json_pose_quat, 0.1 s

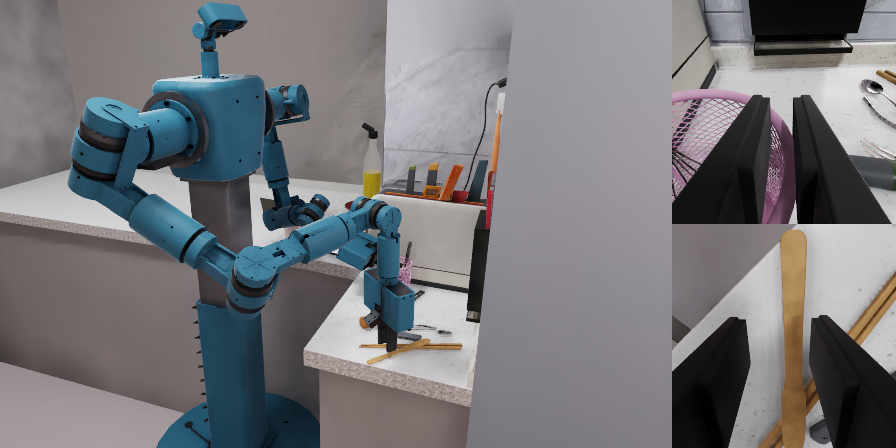R 521 -179 50, 1 3 -100, -73 68 1, 27. L 469 120 96, 95 -10 -29, -10 -99 1, 9. Camera 746 -1150 695, -32 88 -34, 94 34 0
{"right": {"position": [0.521, -0.179, 0.050], "rotation": [0.012, -0.399, 0.917, 0.010], "gripper": 0.027}, "left": {"position": [0.469, 0.120, 0.096], "rotation": [0.036, 0.803, -0.038, 0.594], "gripper": 0.009}}

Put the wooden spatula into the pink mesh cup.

{"right": {"position": [0.520, -0.177, 0.043], "rotation": [0.015, -0.400, 0.916, 0.012]}, "left": {"gripper": 0.006}}
